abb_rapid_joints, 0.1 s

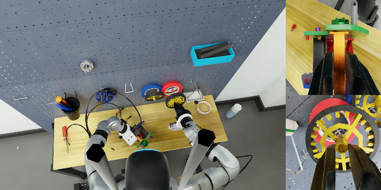R joints -46 -70 58 -12 -64 19 15, 378 -170 235, 90 21 -37, 4 82 57, 17. L joints -62 32 -58 54 8 -55 -57, 262 26 109, -18 -61 -77, -60 69 -41, 13. Camera 6 17 1128, 43 -3 -90, -4 -100 1
T_ROB_R: MoveAbsJ [-45.6,-70.2,58.4,-12.1,-63.8,19.0,15.0], vmax, fine, tool0;
T_ROB_R: g_MoveTo 16.6;
T_ROB_L: MoveAbsJ [-61.5,31.7,-58.0,53.5,8.1,-54.6,-57.4], vmax, fine, tool0;
T_ROB_L: g_MoveTo 12.8;

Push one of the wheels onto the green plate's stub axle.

T_ROB_R: MoveAbsJ [-43.0,-72.5,58.3,-16.2,-64.8,21.9,15.4], vmax, fine, tool0;
T_ROB_R: g_MoveTo 4.0;
T_ROB_L: g_MoveTo 0.0;
